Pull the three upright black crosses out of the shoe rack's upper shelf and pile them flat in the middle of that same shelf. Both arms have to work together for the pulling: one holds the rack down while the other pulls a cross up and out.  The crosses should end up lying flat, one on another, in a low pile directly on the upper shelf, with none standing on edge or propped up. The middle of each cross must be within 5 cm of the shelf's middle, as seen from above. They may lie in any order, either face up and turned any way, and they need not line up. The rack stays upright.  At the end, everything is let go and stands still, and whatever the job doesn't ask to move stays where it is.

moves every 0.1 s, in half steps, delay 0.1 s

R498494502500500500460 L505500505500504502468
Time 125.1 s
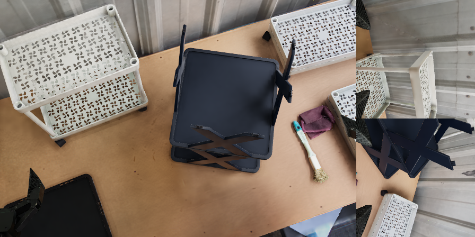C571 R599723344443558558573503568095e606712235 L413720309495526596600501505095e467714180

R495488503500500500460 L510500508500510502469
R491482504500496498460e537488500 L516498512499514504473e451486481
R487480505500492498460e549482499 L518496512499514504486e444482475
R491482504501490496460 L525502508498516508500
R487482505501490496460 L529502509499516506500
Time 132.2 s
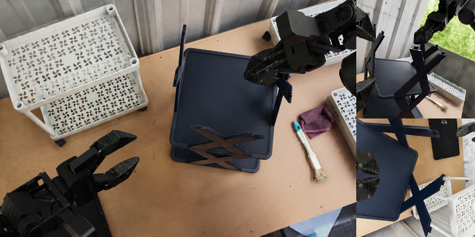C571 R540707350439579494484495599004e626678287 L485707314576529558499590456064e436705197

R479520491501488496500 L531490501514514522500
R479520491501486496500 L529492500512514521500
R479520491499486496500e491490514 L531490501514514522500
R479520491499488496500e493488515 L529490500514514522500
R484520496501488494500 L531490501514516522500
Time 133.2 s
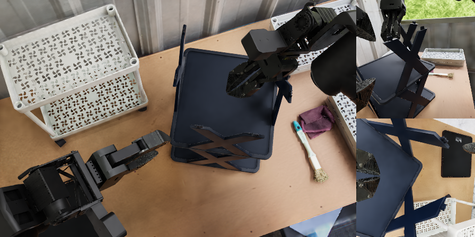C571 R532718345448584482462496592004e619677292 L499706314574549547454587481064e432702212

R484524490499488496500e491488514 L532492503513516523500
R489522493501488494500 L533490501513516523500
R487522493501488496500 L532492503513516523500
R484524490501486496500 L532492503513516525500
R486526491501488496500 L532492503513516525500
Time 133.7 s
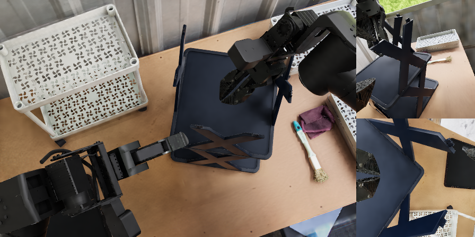C571 R529724343454586477452498588004e617676295 L506705314568560543435576497064e432699222

R488524489501488496500 L534494504513518525500
R490526490501486496500e487492511 L532496503513518525500
R488526491501486494500e487490513 L529500507508512518500
R491524494501488494500 L529504509506508512500
R493512496500492498500 L519504506503504505500
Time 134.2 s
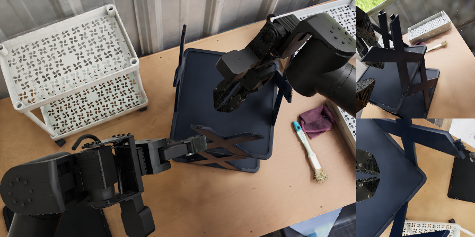C571 R527731341460587473443499582004e613676297 L512705315560568541422562511064e434695232

R495516497500494498500 L515506505
R497518497 L515512507
R495518495500496498500 L515512505
R497518497e497492505 L514512503
R495518497e499492506 L513512505
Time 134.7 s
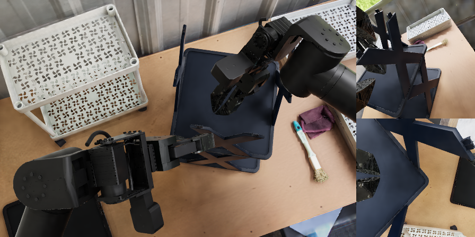C571 R526735340463588471439500579004e611676297 L516708317559569542421560513064e437696235

R502516502 L516512504
R500512502 L512510501
R500512500 L510508500
R498512500 L510508502
R498512500 L512510503
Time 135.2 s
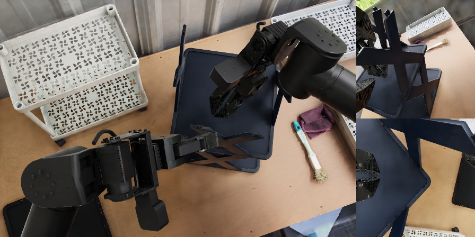C571 R526738340463589471438500579004e611676298 L518710319559569542421560513064e438696235

R496512499 L510510502
R496508499 L508506500
R497508497 L508504502
R496510499 L508506502
R496512499 L510508502
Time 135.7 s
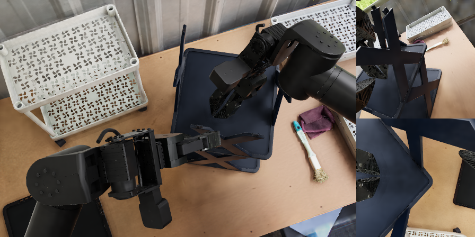C571 R526740340463589471439500579004e611676298 L519711320559569541421560513064e440697236

R496508499 L508506500
R498508498e501494504 L508506500
R498510500e501494504 L508506502
R502508502 L508506502
R502512502 L508506500
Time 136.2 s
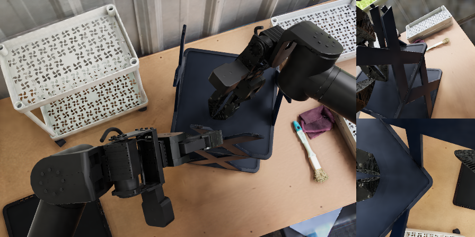C571 R526742340463588471438500578004e611676298 L520713320559569541421560513064e441697236

R502514500 L508506500
R502516500 L508506500
R502518500 L508506502
R502518500 L506504499
R502518500 L505502497e495494503
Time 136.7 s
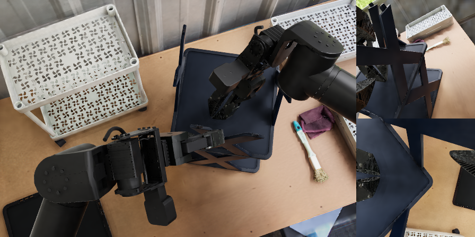C571 R526742340463588471438499578004e611676298 L521714321559569541421560513064e441698237

R502518500 L505500497e495494503
R502518500
R502518500
R504518499
R504518499
R504518499
R504514499 L501496504
R504508499 L503496507
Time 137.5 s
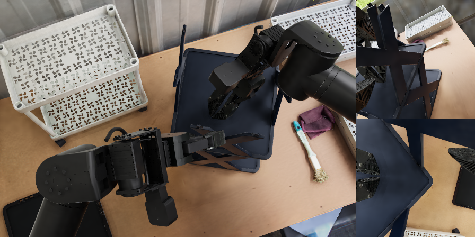C571 R525742340463588471438499578004e611676298 L522714321559569541421560513064e441697237

R504510499 L505496507498498500500
R504510499 L505496505
R504510499 L503498505500498500500
R504510499 L503500505
R504510499 L502502502500498500460
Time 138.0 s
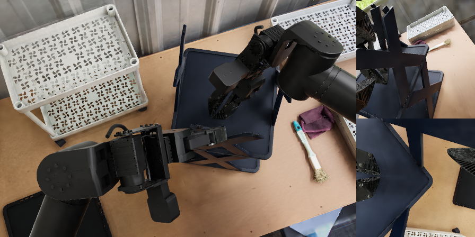C571 R525742340463588471438499578004e611676298 L522713322559569542421560512064e441697238

R504510499 L502502500500500502460
R504510499 L500504498500500502460
R504510499 L502502498500500500461
R504510499 L500502498500500500469
R504510499 L500502500498500500469
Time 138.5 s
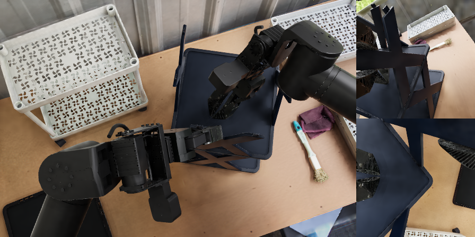C571 R525742340463588471438499578004e611676298 L523713323558569542420559512032e442697238

R504510499 L500502500498500500469
R504510499 L500500498
R504510499 L500496498
R504510499 L500492500
R504510499 L500488500
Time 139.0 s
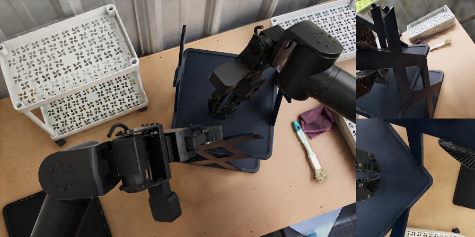C571 R525742340463588471438499578004e611676298 L523713323558570542421560511032e442697238

R504510499 L500486500e487490503
R504510499 L502484500e487488503
R504510499 L502482500
R504510499 L502480502
R504510499 L502482502
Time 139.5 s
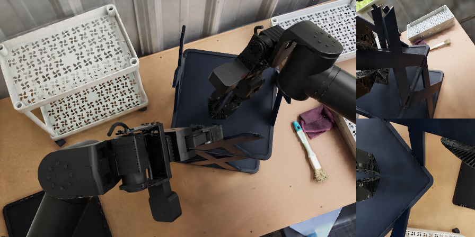C571 R525742340463588471438499578004e611676298 L523711322558570541420559511032e440695239

R504510499 L497486503
R504510499 L498486502
R504510499 L500486502
R504510499 L499486504
R504510499 L499486504
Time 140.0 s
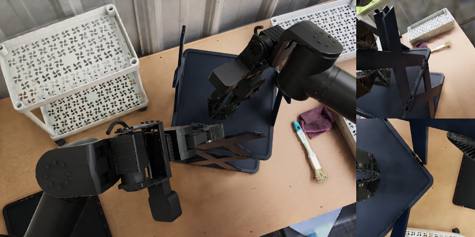C571 R525742340463588471438499578004e611676298 L523709322558570541421560511032e440694240

R504510499 L500490502
R504510499 L500494502
R504510499 L500496502
R504510499 L500496502
R504510499 L500496502
R504510499
R504510499
R504510499
R504510499
R506504501
R507498504
R508490508
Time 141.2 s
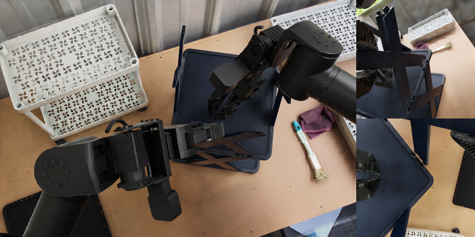C571 R526742340463588471438500579004e611675298 L523707322558570541421560512032e440694241

R506482510
R504476511
R506474512
R505472513500500500540
R505472513500500500540
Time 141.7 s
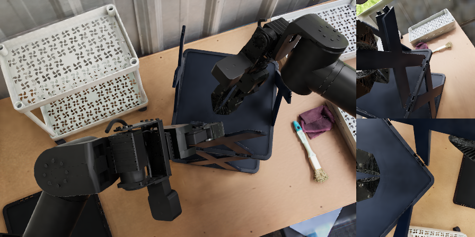C571 R528737342464589471438501579007e611674299 L523707322558570542421560512032e440694241

R505470513502500502540
R507470514502500502540
R509472514500500500540 L500498498496498491490
R505472513500500500540 L500494498491498484490
R505470513502500500527e506476510 L496498499486496478490
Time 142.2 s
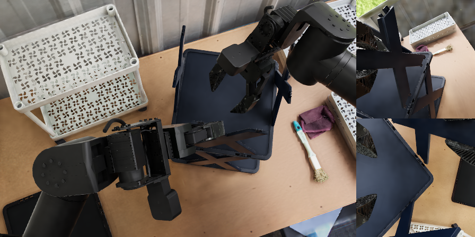C571 R530731345464588471438501579070e612671300 L523706322561568541423563510032e440694240

R508470512502500500515e506474508 L494502501484494478490
R511472517502500500506 L493506503481494473490
R510472512 L495506505480494471490
R510474512 L490510506478492470490
R509472514 L492510506476494470490
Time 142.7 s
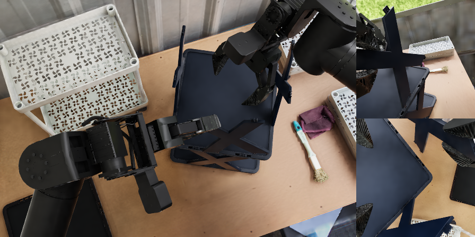C571 R532724347463588471438500578091e613667302 L523705323575557534440580497032e440696237

R509472514504500501500 L492514506474494470490
R511472515506500501500e516474502 L494516509476494470490
R511472513508500502500e520472500 L498516508474494470490
R515474514508500500500 L498516508472494471490
R512474511508500502500 L500518508471494473490
